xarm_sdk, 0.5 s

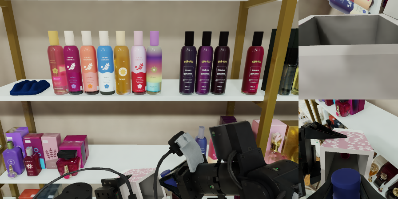R 262 -55 173, 55 69 -46, 78 -62 -1, 25. L 308 33 89, 79 -60 -13, -37 -30 -88, 82. Camera -124 -7 498, 95 -1 -32, -1 -100 0
right.set_servo_cartesian([261.7, -55.2, 172.9, -178.9, -62.3, 50.5])
right.set_gripper_position(215)
left.set_servo_cartesian([308.2, 33.3, 88.6, -98.4, -27.4, -123.7])
left.set_gripper_position(710)

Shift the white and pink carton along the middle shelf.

right.set_servo_cartesian([261.6, -54.7, 172.0, -178.7, -62.4, 50.3])
right.set_gripper_position(0)
left.set_servo_cartesian([309.9, 32.7, 115.8, -91.3, -27.1, -126.9])
left.set_gripper_position(604)
